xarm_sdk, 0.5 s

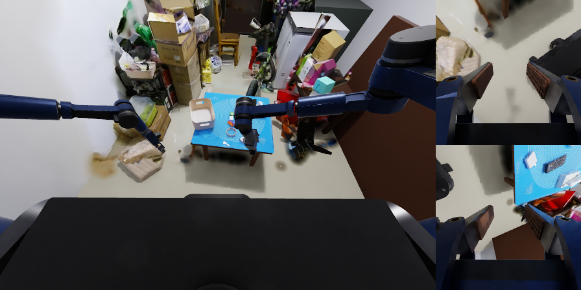R 439 -216 289, 28 -39 -88, 90 -21 38, 51. L 448 338 244, 3 -9 -100, -61 -79 5, 54. Base. Camera 22 1 947, 54 0 -84, 0 -100 1
right.set_servo_cartesian([438.5, -216.4, 289.3, 156.6, 16.9, 69.7])
right.set_gripper_position(570)
left.set_servo_cartesian([448.0, 338.0, 244.2, 177.1, -4.4, -37.6])
left.set_gripper_position(608)
base.move(0.0, 0.0, 0.0)

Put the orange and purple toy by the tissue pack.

right.set_servo_cartesian([438.7, -216.6, 289.3, 156.6, 17.0, 69.6])
right.set_gripper_position(587)
left.set_servo_cartesian([448.0, 338.1, 244.2, 177.1, -4.4, -37.5])
left.set_gripper_position(626)
base.move(23.8, 5.3, 0.6)
